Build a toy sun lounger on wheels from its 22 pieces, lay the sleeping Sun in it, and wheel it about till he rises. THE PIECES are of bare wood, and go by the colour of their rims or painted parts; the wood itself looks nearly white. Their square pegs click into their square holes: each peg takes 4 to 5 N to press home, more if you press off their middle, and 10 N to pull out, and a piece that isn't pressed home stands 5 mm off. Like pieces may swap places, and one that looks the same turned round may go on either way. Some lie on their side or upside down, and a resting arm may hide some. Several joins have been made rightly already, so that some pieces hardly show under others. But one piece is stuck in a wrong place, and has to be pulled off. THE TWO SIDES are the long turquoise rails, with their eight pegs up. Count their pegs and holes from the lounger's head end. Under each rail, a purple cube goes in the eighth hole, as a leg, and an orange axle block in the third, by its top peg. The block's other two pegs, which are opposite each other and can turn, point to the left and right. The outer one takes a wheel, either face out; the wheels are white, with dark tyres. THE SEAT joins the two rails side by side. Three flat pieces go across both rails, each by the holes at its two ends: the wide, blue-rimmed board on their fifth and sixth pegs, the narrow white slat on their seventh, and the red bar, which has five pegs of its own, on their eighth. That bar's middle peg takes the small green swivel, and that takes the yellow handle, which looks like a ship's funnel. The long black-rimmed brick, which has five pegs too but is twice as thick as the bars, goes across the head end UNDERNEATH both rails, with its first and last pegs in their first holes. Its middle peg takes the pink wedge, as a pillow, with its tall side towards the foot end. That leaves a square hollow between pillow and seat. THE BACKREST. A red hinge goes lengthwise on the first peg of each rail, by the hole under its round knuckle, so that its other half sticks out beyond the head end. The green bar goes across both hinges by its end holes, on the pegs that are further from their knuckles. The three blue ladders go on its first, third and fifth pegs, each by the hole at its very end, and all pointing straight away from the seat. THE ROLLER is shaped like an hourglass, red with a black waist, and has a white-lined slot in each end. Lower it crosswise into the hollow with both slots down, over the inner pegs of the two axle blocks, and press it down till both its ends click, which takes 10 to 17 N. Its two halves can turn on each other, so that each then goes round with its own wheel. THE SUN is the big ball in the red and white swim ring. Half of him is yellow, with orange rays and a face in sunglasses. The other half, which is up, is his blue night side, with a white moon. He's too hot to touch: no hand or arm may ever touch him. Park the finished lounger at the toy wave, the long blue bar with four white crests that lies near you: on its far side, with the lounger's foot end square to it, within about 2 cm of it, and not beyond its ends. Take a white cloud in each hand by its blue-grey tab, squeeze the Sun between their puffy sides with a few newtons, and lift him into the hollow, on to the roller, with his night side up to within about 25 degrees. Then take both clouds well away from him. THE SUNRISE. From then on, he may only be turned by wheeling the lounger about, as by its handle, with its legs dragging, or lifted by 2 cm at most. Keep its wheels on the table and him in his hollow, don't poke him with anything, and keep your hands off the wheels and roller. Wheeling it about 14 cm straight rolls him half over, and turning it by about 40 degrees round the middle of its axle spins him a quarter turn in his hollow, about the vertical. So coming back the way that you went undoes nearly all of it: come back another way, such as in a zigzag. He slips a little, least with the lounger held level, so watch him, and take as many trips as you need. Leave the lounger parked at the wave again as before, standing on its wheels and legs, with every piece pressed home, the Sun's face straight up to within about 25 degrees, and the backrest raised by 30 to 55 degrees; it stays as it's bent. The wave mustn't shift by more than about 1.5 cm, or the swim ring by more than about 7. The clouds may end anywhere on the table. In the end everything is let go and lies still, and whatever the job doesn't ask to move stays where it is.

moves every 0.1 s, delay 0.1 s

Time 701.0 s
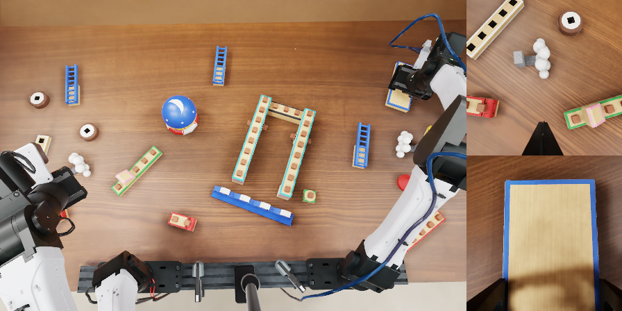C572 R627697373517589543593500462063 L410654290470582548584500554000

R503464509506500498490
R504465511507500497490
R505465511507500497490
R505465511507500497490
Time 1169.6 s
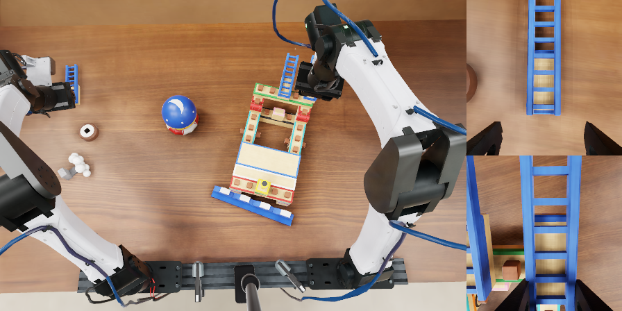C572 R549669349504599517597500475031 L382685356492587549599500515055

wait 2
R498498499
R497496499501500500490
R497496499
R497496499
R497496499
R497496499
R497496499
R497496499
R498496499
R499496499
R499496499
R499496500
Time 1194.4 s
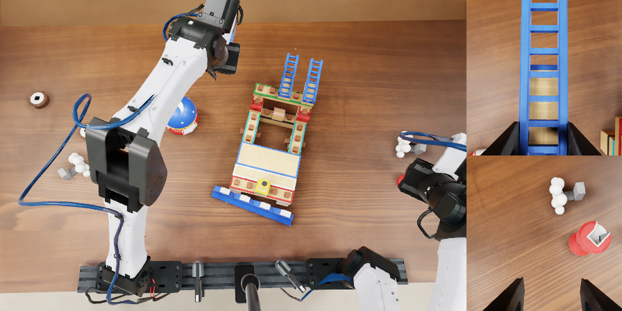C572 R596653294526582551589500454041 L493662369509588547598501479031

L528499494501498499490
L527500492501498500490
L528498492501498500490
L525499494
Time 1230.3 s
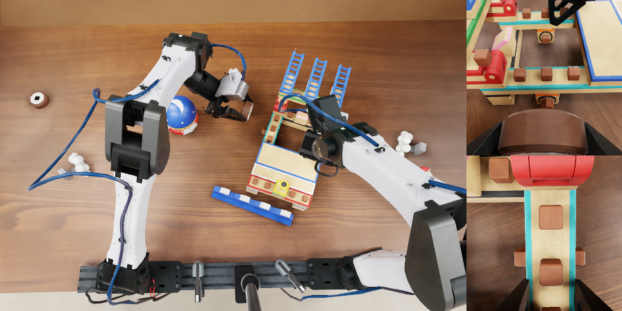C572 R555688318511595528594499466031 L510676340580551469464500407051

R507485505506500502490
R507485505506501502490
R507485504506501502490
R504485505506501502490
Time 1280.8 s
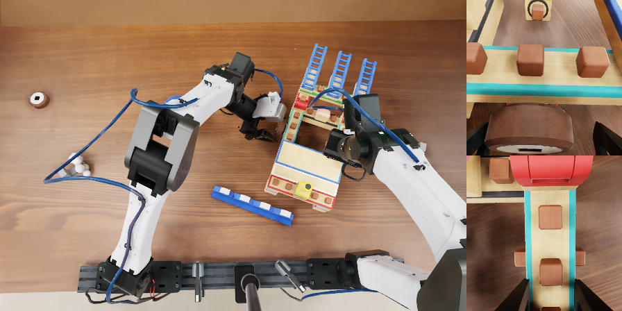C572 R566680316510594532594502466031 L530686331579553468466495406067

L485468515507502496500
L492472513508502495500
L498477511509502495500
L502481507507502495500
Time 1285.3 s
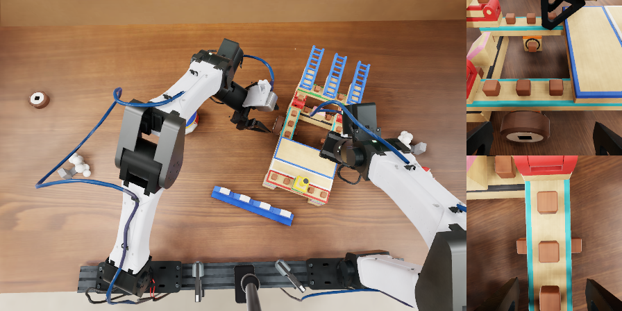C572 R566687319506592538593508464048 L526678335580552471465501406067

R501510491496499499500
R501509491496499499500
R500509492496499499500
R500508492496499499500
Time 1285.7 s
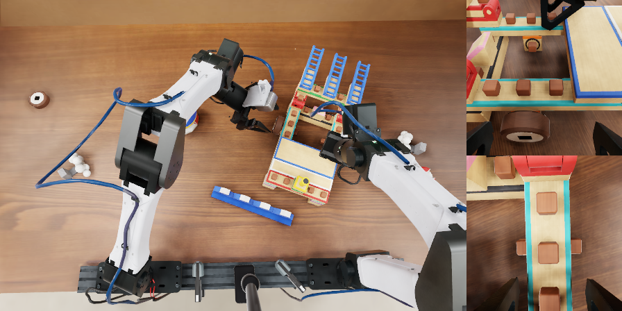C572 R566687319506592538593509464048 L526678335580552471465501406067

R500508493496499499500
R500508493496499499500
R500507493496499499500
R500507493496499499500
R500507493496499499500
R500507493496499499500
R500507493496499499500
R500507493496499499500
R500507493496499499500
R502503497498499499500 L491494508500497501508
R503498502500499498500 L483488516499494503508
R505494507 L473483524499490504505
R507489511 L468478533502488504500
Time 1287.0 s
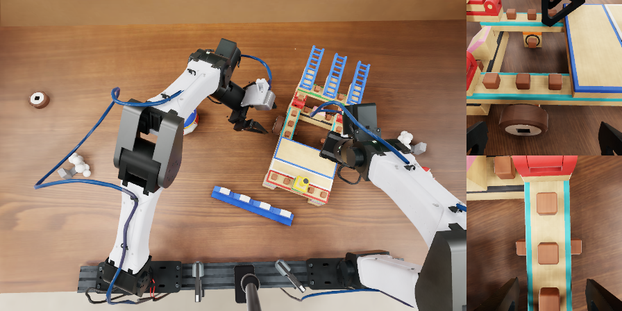C572 R566687319506592538593508464048 L523678336580553472467498405075

R508484516 L467475535503487504500
R507478521 L467473534503487504500
R507473526504500500500 L467472532503487505500
R509468530505501500500 L466471532503487505500
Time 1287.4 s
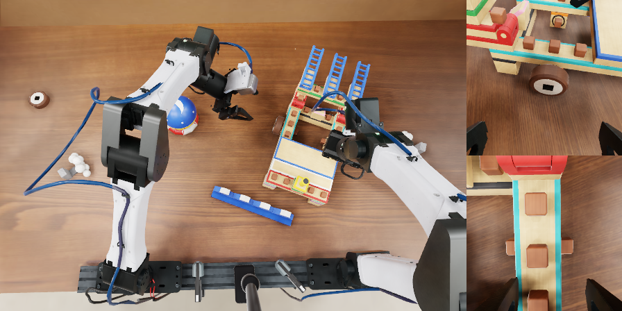C572 R568688319506595531594505465048 L512676345580557481481495402076

R513463529508502499500 L464472531504487505500
R518458528511502498500 L462473530504487505500
R520456525511502497500 L461475528503487505500
R521454518513502497500 L461475528503486505500
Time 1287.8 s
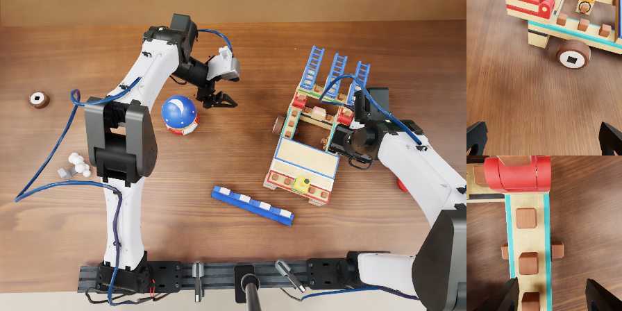C572 R571685320506596526593505464048 L500673354579561491495492400076

R522450513516502497500 L460476527503486505500
R524448508516502497500 L459478525502486505500
R524449500515502496500 L458478524503486505500
R525453494514502496500 L457481523502486505500
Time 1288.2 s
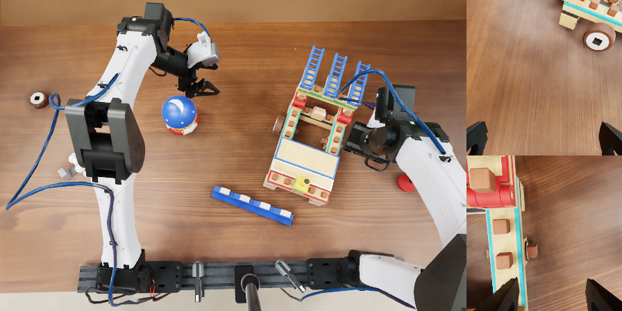C572 R579677318509595531592504461048 L488670361576565502510492401076

R525454490515502495500 L457482521501486505500
R524458484514502495500 L457482520502486505500
R522461479513501494500 L457486518501486505500
R521462478512501494500 L456489517500486505500
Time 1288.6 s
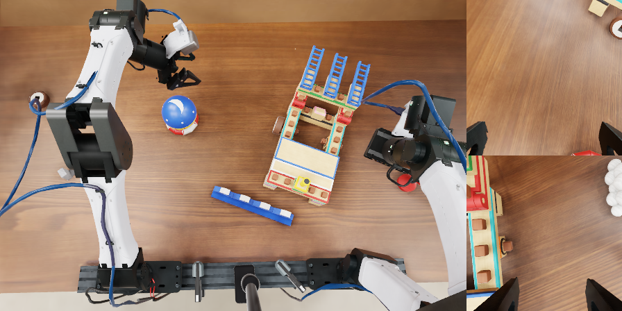C572 R587668311514591538591504458048 L474668367572569512525491404076

R514468487511500495500 L468488514502490504500
R512471488510500495500 L467491512501490504500
R511473483509500494500 L464494511500489504500
R513471478510502493500 L458493513500487504500
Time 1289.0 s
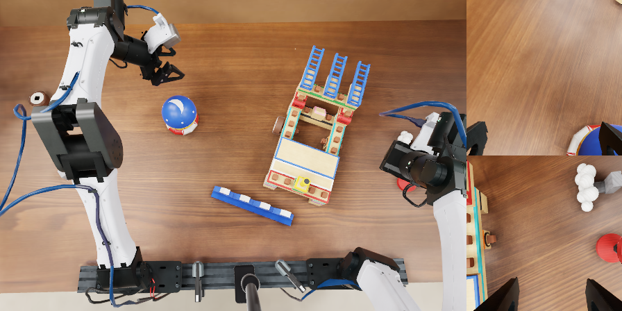C572 R592662303518589542590502456048 L463667370567572519537491407076

R511470482511501493500 L452494512500485504500
R508474486510501493500 L451497511499485505500
R506478488509500494500 L452498510499485505500
R504481494508500495500 L452498509499486505500
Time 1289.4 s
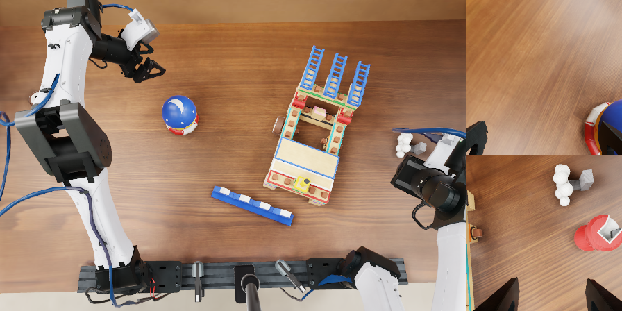C572 R595658295524586546589500454048 L449667373561574527550491414076

R503482500507499496500 L452500508499485505500
R501484504506499497500 L452501507499485505500
R501485504506500498500 L452505505498485504500
R501485504506500498500 L451505503498485504500
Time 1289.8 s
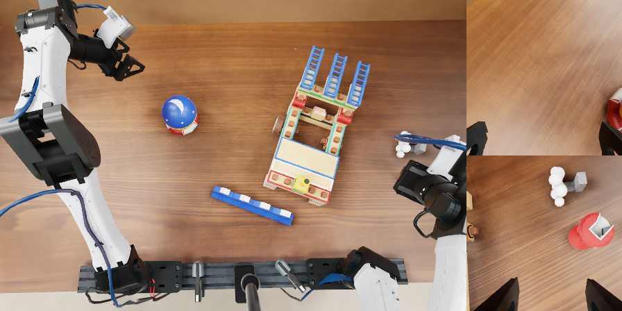C572 R596657293525584547589499454048 L434667374553577535563492423076

R501485504506501498500 L451506503499485504500
R501486504505501498500 L451507501498485504500
R502487504505501498500 L452509498497485503500
R502489504504501499500 L453511497496486503500
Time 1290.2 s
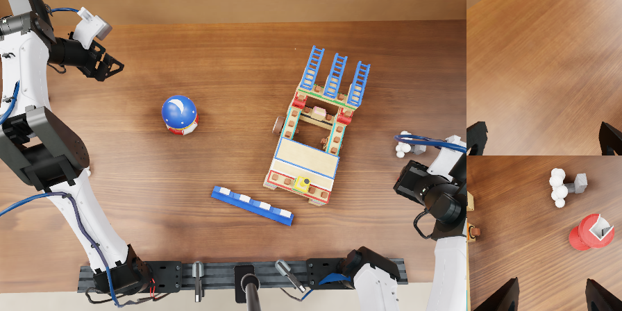C572 R596656293525584548589499455048 L419668374544579542575494434076

R502490504503500499500 L452513496497486503500
R502491504503500499500 L452514496497485503500
R501494503 L452513495497485503500
R501497501 L454517491495485503500
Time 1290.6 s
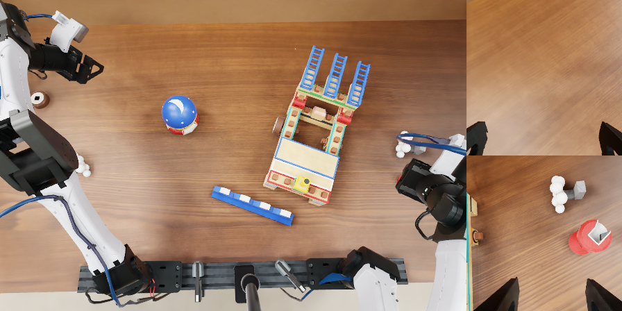C572 R596654294526582551589499455048 L404670373535581547584495446076

L454519489495485502500
L454521488495485502500
L455524486495485502500
L455526484495485501500
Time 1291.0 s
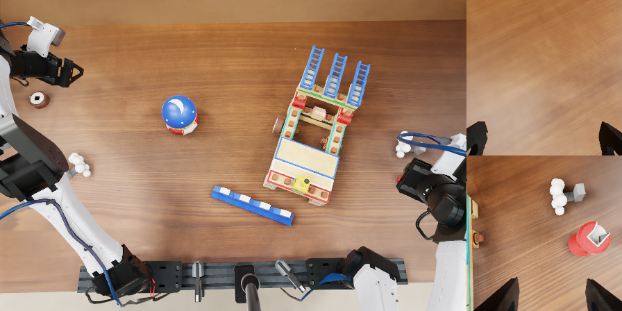C572 R596653294527582551589499455048 L390671371525582551591497459076

L457526483494485501500
L457525482495485501500
L458526481495485501500
L460527479494486501500
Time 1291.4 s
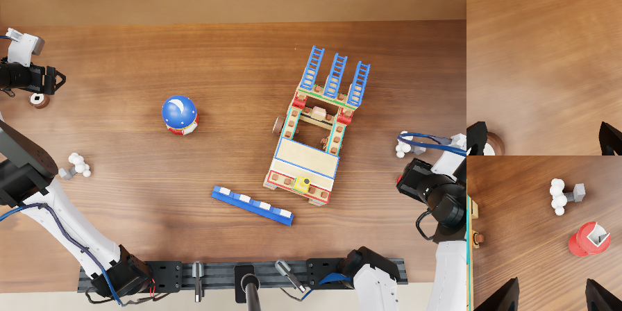C572 R596653294527582551589499455048 L376676366515583553597499474076

L472521485495490500500
L475522486496491500500
L478523488496492500500
L479524486496492500500
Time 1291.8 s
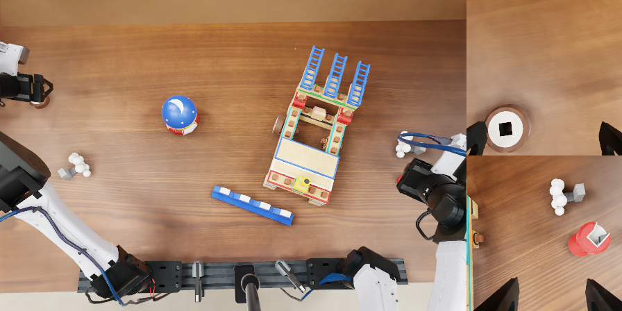C572 R596653294527581551589499455048 L367679362509584553599499484076

L479522486496492500500
L483520488496493500500
L486517491497494500500
L489517492497495500500
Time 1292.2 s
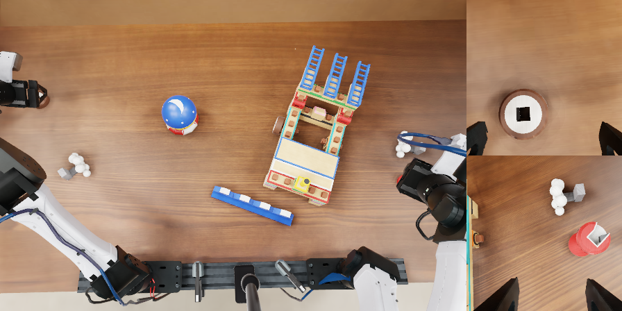C572 R596653294527581551589499455048 L361682359504585552600500491076

L490518491496496499500
L489517491496496499500
L488516491497496500500
L488515492497496500500
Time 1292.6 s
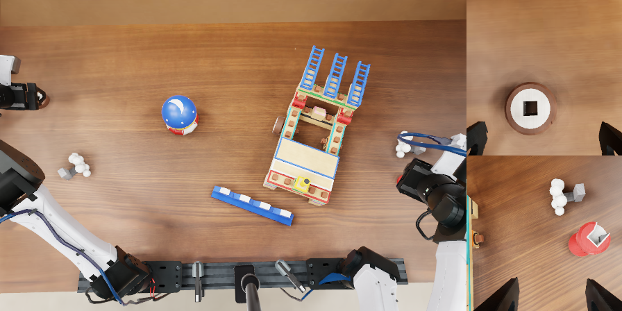C572 R596653294527581551589499455048 L359684358503586552600500494076

L490513493498497500500
L493513494498497500500
L495513495497498500500
L497512495497498499500
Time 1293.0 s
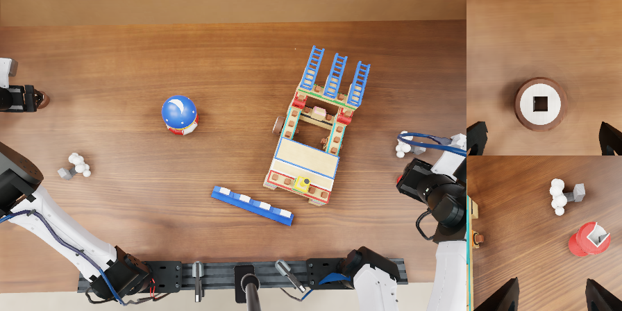C572 R596653294527581551589499455048 L357685357501585552600501496076

L496509496
L497509496
L497509497
L497506498
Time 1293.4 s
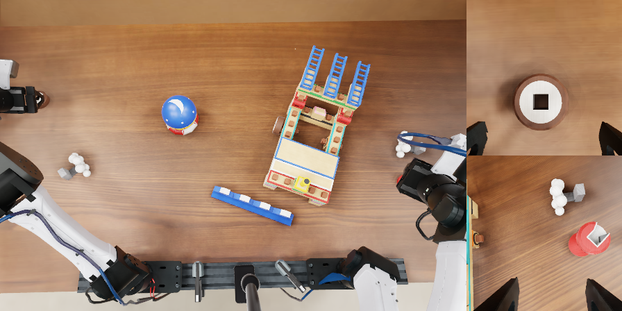C572 R596653294527581551589499455048 L357687356501586551600500497076

L498502499
L498498501
L498495502
L498495502
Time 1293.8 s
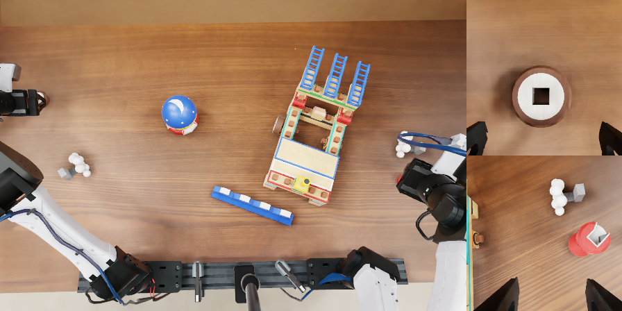C572 R596653294527581551589499455048 L357689355502587549600499498076

L498495502
L498495502
L499496502
L500497501
hold
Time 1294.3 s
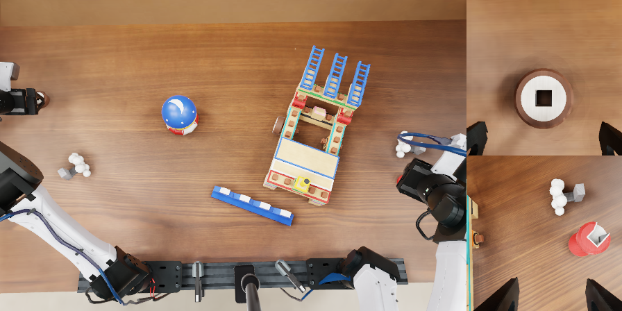C572 R596653294527581551589499455048 L356688356501587550600500498076

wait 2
L502505511
L503509520
L504512519
L508523510497501498500
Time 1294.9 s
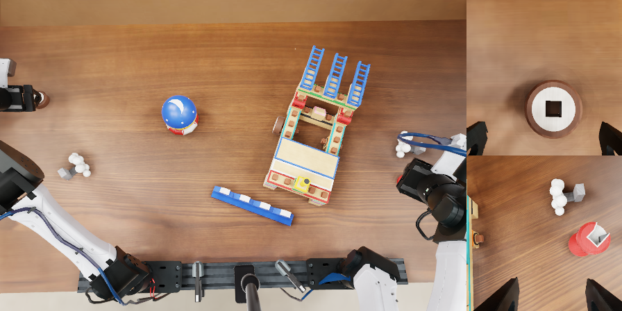C572 R596653294527581551589499455048 L354688359499586551600501499076

L509525504496501497500
L506524500497501498500
L505519500
L505517501
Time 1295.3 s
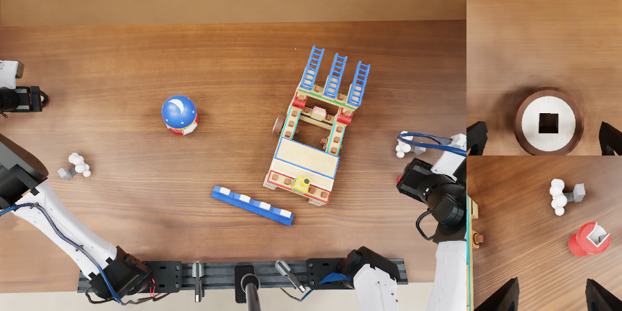C572 R596653294527581551589499455048 L355693360501587550600499499076

L507520499
L508524498497501498500
L509525497496501497500
L508520499497501498500
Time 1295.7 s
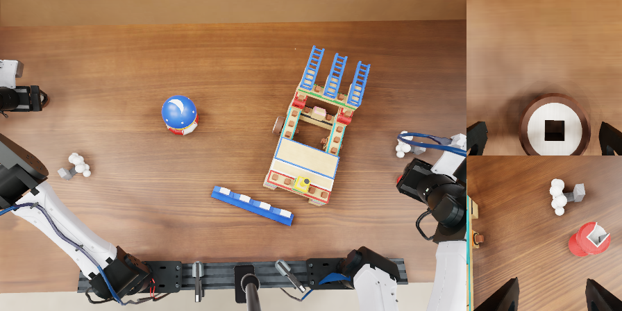C572 R596653294527581551589499455048 L355693361500586551600501499076

L506515501499501499500
L506511501
L507512500
L509513498497501498500
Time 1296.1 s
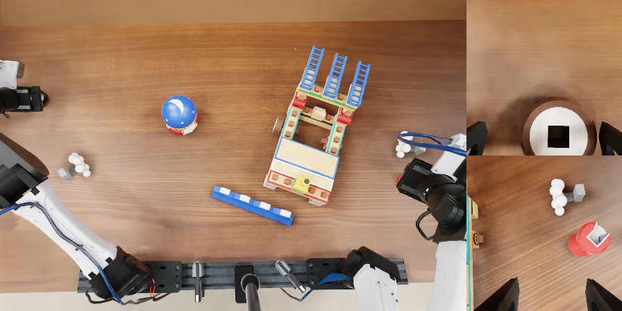C572 R596653294527581551589499455048 L354694362499586552600502499076

L509513498497501498500
L508512498497501498500
L509513498497501498500
L508512498498501498500
L508511498
L504507500
L501502501
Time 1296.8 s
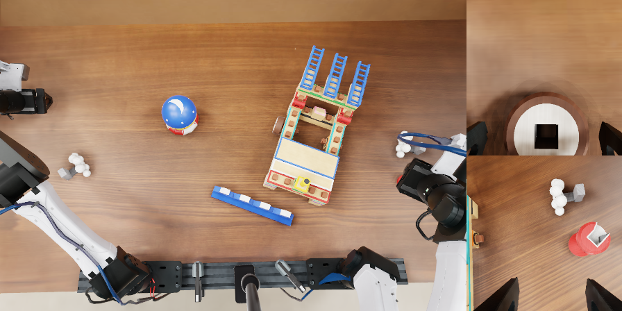C572 R596653294527581552589499455048 L356697361501587550600500498076

hold
L499500500500500500460
L500500500500500500460
L500499500500500500460
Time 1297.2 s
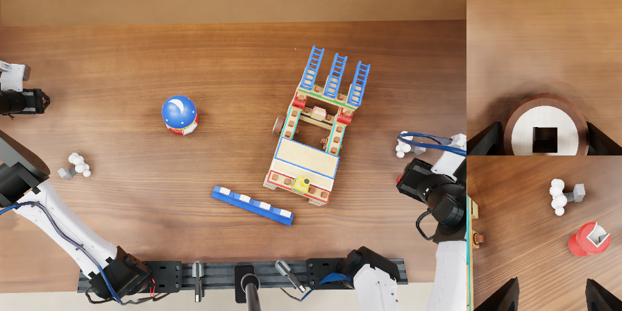C572 R596653294527581552589499455048 L356698361501587550600500498053

L500500500500500500460
L500499500500500500460
L500499500500500500460
L500495500
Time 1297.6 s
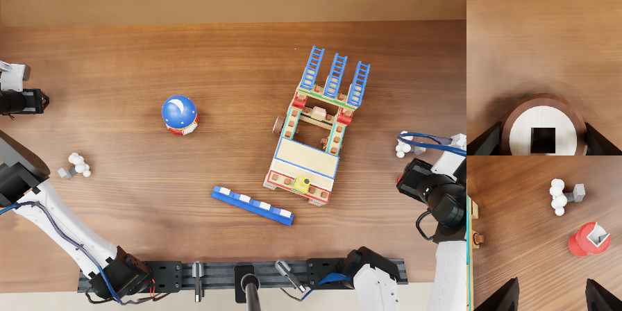C572 R596653294527581552589499455048 L356698361501587550600500498051

L501490501
L501482501
L500473502
L498467504
L495461507504500504490
L494467507504500504490
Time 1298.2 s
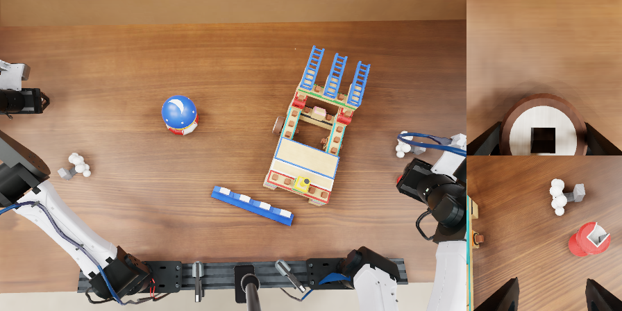C572 R596653294527581552589499455048 L358695360504588547600497498051

L495472506504500504490
L494472508504500504490
L494474507504500504490
L494475508505500504490
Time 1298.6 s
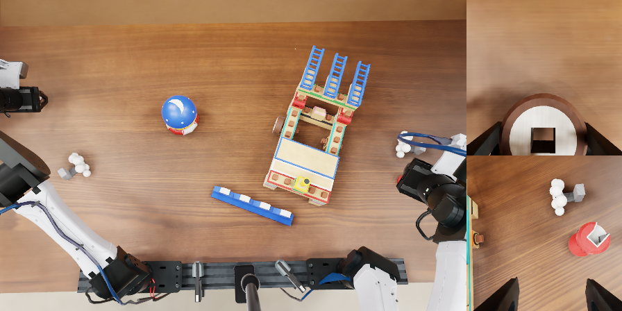C572 R596653294527581552589499455048 L358693360504588547600496498051

L495479506504500504490
L496480506504500503490
L496480505503500503490
L497482504503500503490
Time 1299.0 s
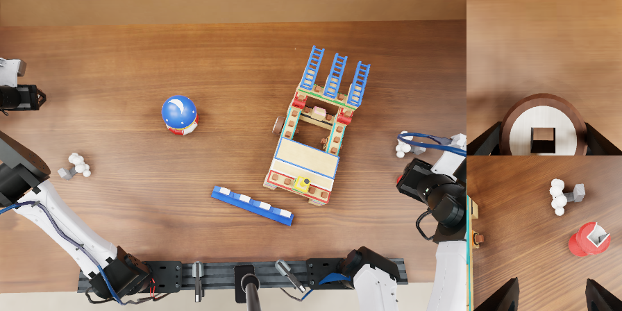C572 R596653294527581552589499455048 L357692360503588548600498498051

L499487502
L499491500
L500495499
hold
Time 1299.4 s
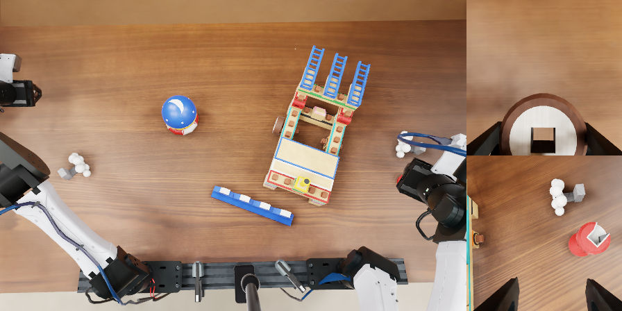C572 R596653294527581552589499455048 L356688362501587550600500498051

hold
L501503499
L501504499
L501504499
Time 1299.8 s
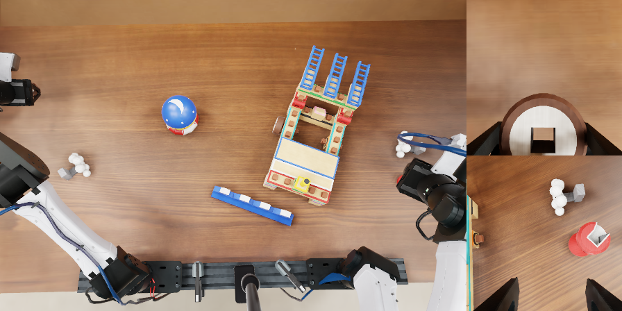C572 R596653294527581552589499455048 L356687362501587550600500498051

L501504499
L501504499
L501503499
L501503499
L500502499
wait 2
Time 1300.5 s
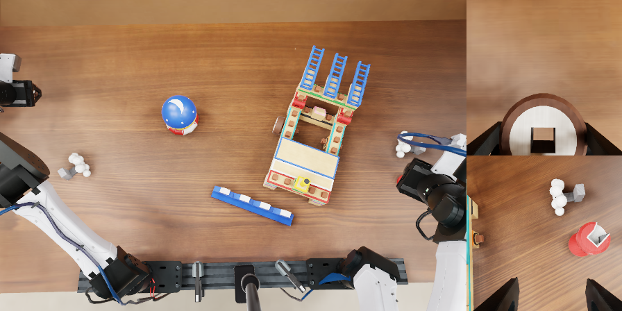C572 R596653294527581552589499455048 L357688361501587550600500498051

hold
R494499508502496500529 L511494506502501498490
R489498515504491499528 L522488513504501497490
R484498519505488499513 L533482518505502495490
R479500519505486500500 L540475522507503494490
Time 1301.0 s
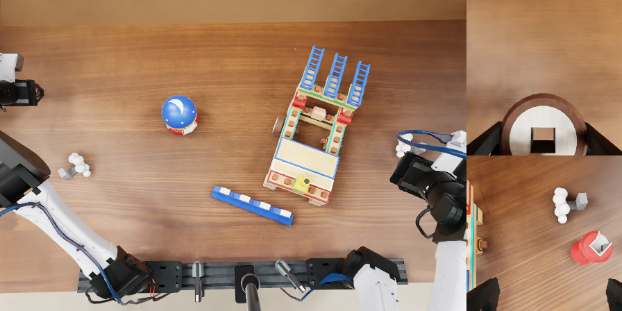C572 R596651297526579556591500458076 L359687363502587550600499498051

R478503518504485500500 L542473522508503493490
R482507511502488500500 L530480515506502494490
R481509510501487500500 L529482512505502493490
R478511510501486500500 L532483511505502493490
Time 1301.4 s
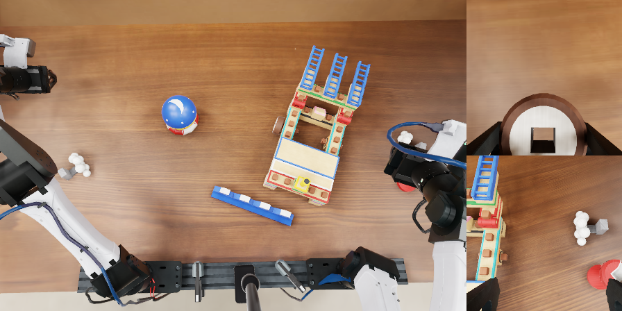C572 R591648303521573565595501469076 L371680369507583555600496494051

R475510513502484500500 L539481513506502492490
R479513507500488501500 L532482511505502493490
R478512507501488500500 L534481511505503492490
R476512508501486500500 L535482509505503492490
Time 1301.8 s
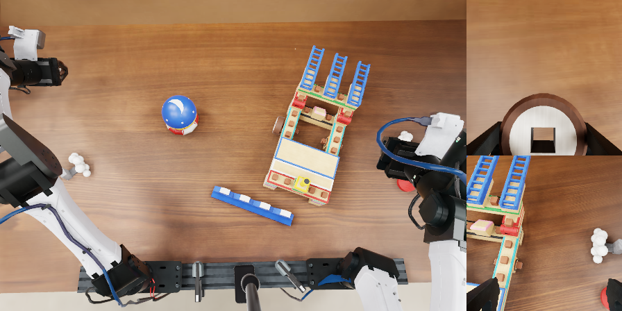C572 R586646308513568572598501481076 L381676372512581558599491492051

R474511509502485500500 L540481509505503491490
R479512505500488500500 L533484507505503493490
R477512504500487500500 L534482507505503492490
R475511505501486500500 L536482505504503491490
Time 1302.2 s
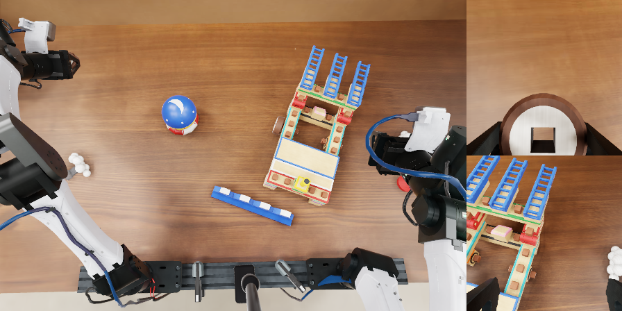C572 R580645312505564577600501493076 L391671375517577561598486489051

R471510507503484500500 L541481504504504491490
R477513503500488500500 L534484505504504492490
R477514502500488500500 L535483503504504492490
R475512503501487499500 L536484501504504491490
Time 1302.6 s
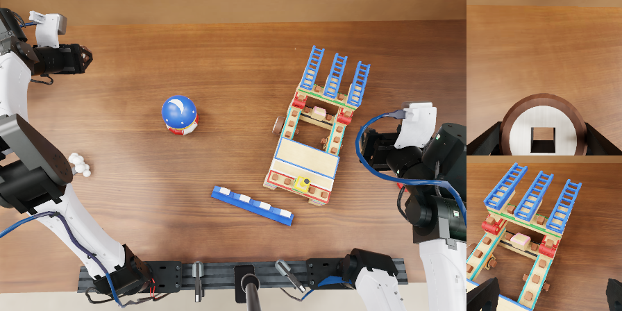C572 R574644315496559581600500505076 L402666376524574563597481486051

R471511503502484499500 L543483500503504490490
R477512500500488499500 L535485501503504492490
R476512499501487499500 L536484499503504491490
R473511500502486499500 L536485497502504491490
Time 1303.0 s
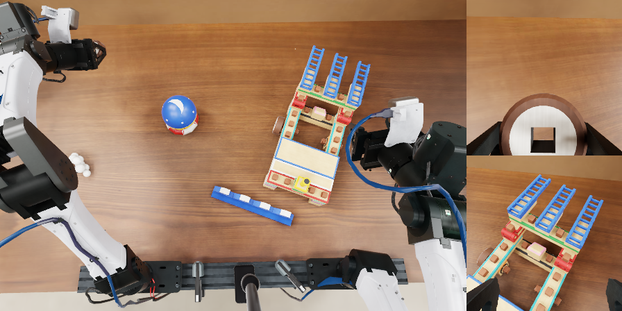C572 R568642318487554583599497517076 L413661377530570565595476482051

R469510500503484499500 L542484495502505490490
R476512498500488500500 L534486497502505492490
R476512497500488500500 L535486495502505491490
R474511497502487499500 L536486493502505490490
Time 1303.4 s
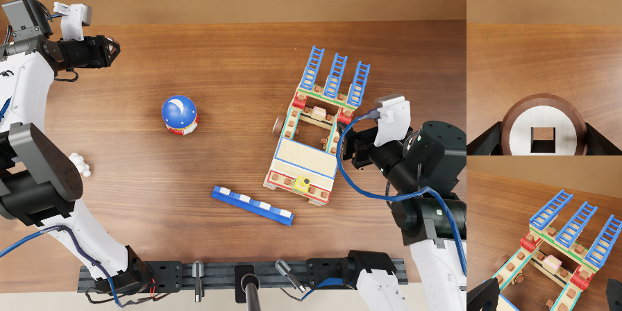C572 R561640319477548585596495528076 L424657376537567565593470478051

R470510497503485499500 L542485491502505489490
R477513495500488499500 L535487493501505491490
R476512494501488499500 L535487491501505491490
R473511493502487499500 L535487489500506491490
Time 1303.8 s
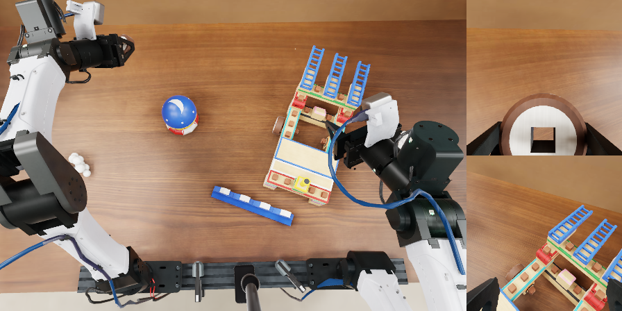C572 R554638320468543584592492539076 L435653373544562565589464474051

R469510492503485499500 L541487486500506490490
R477512493501488499500 L533488490501506491490
R477512492501488499500 L533489488500506491490
R475511491502487498500 L534489485499506490490
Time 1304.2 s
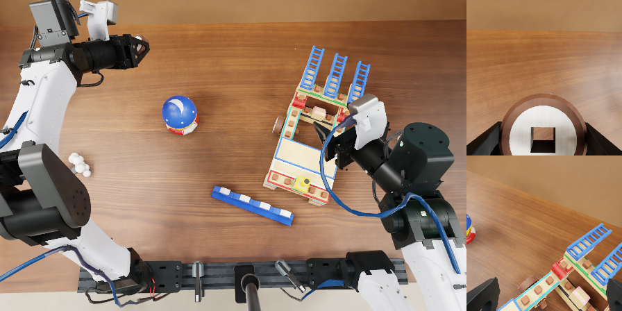C572 R547636320458537583587489549076 L446649370551558563585458469051

R470510489503485498500 L541488482499507490490
R478512491502488498500 L532489486500506491490
R478512489502488499500 L531489484499506491490
R476511488503487499500 L532491481498506491490
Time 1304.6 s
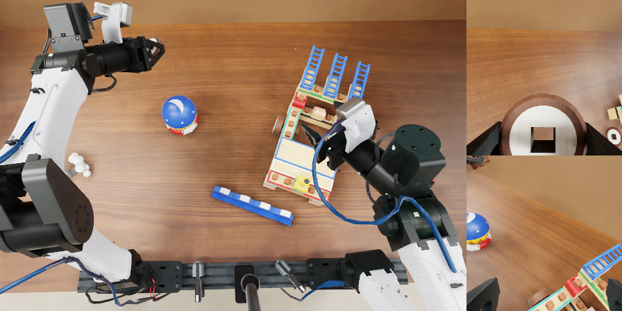C572 R540634319449532580580484557076 L456645365559554560580453464051

R471510486503485499500 L539491478498508490490
R478512488501488498500 L531491483499507491490
R478512487502488498500 L529492481498507491490
R477512486503487499500 L530493478497507491490
